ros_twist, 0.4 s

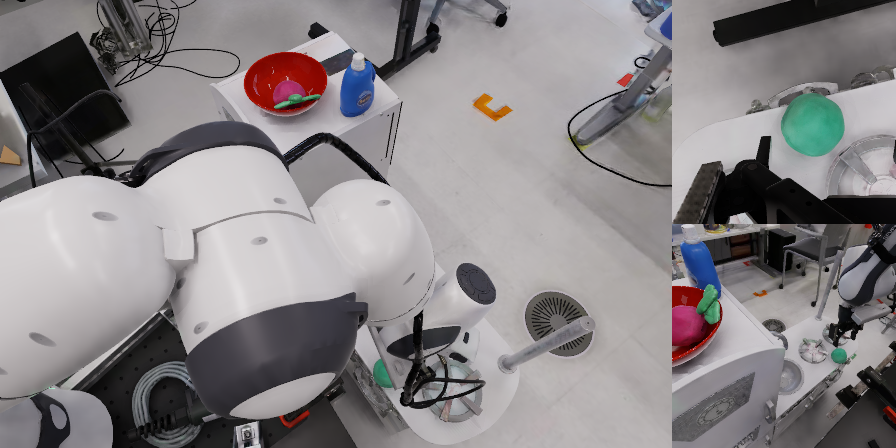R 504 -114 111, -28 2 -96, 17 98 -3, 86. Camera 308 -209 1034, 25 41 -88, 85 -52 0

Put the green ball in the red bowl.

twist: {linear: {x: -0.004, y: -0.011, z: -0.020}, angular: {x: 0.00, y: 0.00, z: 0.00}}
gripper: {position: 0.085}
